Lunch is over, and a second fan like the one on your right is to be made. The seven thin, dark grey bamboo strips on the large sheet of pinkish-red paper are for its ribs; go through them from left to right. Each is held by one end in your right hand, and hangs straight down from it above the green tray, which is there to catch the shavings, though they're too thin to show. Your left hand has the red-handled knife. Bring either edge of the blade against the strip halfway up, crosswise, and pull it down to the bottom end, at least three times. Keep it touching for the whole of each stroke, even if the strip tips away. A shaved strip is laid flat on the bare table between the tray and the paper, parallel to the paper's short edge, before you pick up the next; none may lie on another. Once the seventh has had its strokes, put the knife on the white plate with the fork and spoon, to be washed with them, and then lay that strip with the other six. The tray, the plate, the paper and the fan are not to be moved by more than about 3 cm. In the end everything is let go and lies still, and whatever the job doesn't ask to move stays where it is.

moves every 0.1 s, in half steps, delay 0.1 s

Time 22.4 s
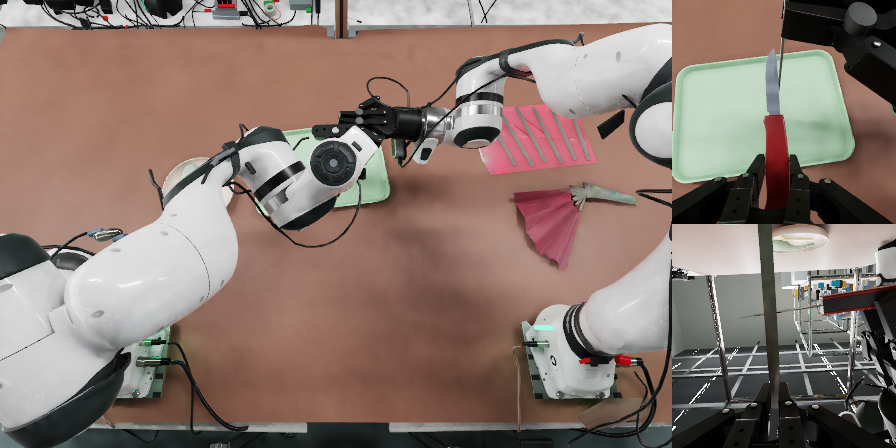C569 R499691385401485499501500400012e619610330 L497715361500591542600500500027e422605257

L514586522507496501490
L512586523507496501490
L512586523507496501490
L512588523507496501490
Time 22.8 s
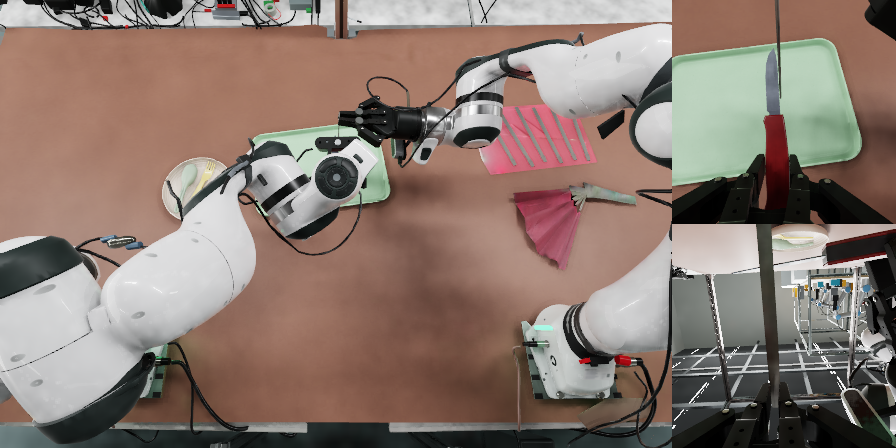C569 R499691385401485499501500400011e619610330 L498725360500590543600500500027e427609258

L510590524506496499490
L510592524504496500490
L509590525504496500490
L504588524505496502490
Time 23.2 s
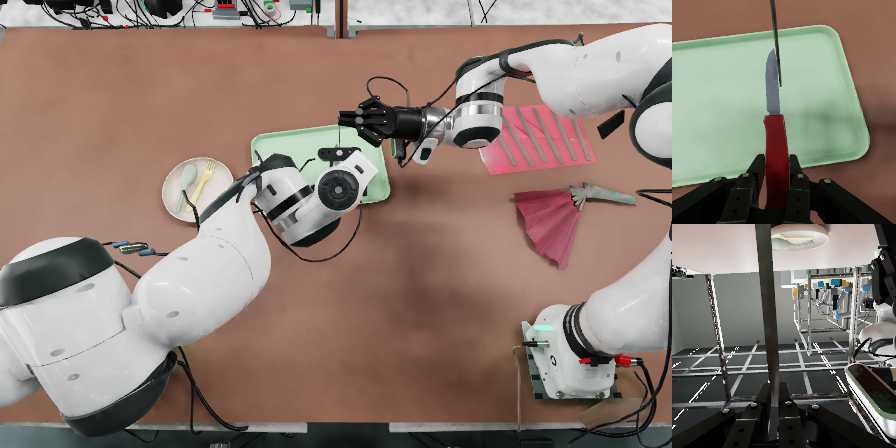C569 R499691385401485498502500400011e619610330 L499735360500590544600500500027e431614259

L475572524505496502490
L449556522504496500490
L441502519504494500490
L441452515
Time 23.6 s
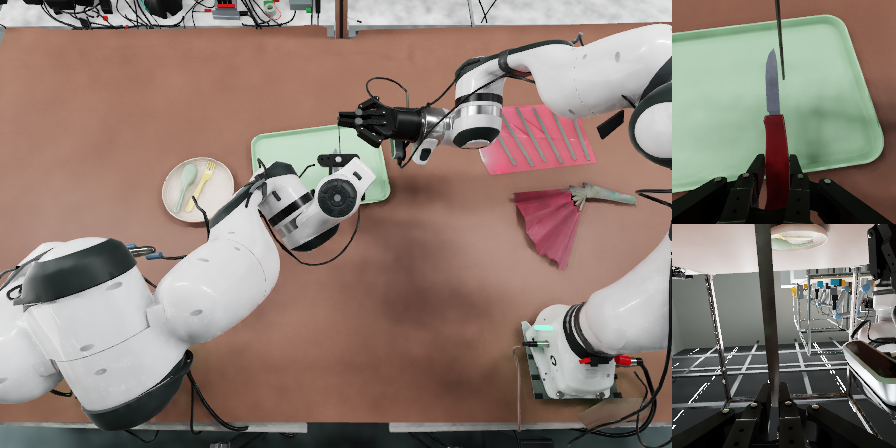C569 R498691385401485498502500400011e619610330 L497741362500589545600500500027e434617259

L458402509
L474368496
L485356487494500502490
L495354485492500501490
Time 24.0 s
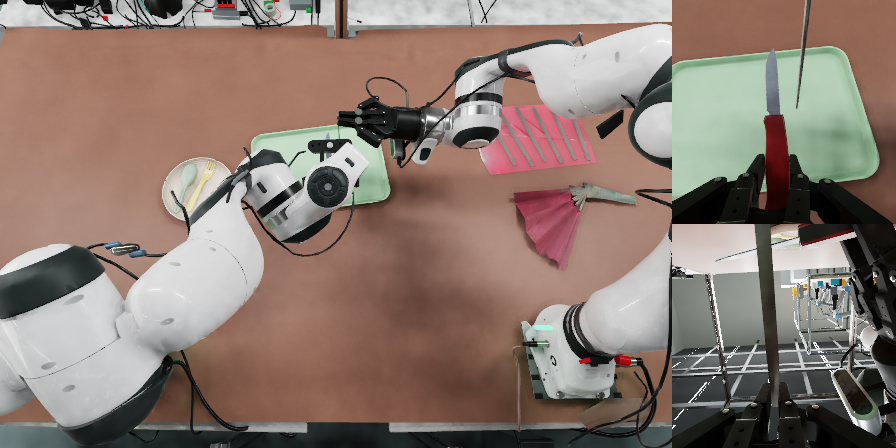C569 R498691385401484498502500400011e619610330 L494726365500588548600499502027e428612256

L506388489494500501490
L519418494
L528470499
L531508502
